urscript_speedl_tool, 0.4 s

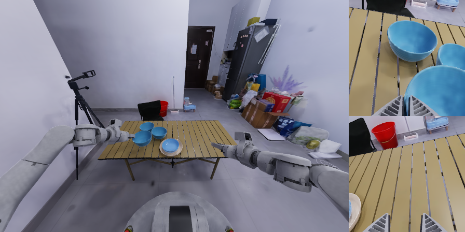R 262 458 434, -22 55 80, 96 26 9, 38. L -301 495 543, 17 68 71, 98 -22 -3, 5. Base. Camera 629, 0 50 86, 100 0 0

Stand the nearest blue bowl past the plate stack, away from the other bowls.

speedl(in_tool([0.000, 0.000, 0.000, 0.00, 0.00, 0.00]), a=5) # right
rq_move(171) # right
speedl(in_tool([-0.016, 0.232, 0.075, -0.15, -0.09, 0.21]), a=5) # left
rq_move(255) # left
set_base([0.000, 0.000, 0.002])
